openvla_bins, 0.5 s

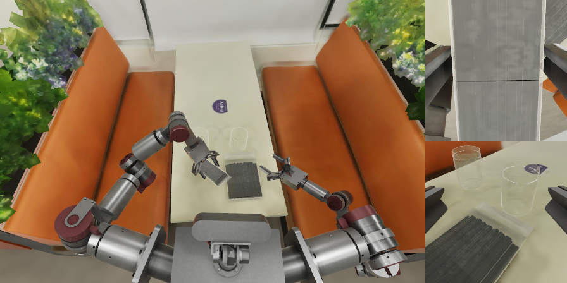R 259 93 1177, -62 -42 66, 75 -56 35, 82. L -8 140 1146, 36 64 68, 74 -64 22, 71. Camera 1257, -1 -54 -84

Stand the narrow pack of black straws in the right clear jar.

128 128 128 128 128 128 253 150 85 100 87 125 72 211
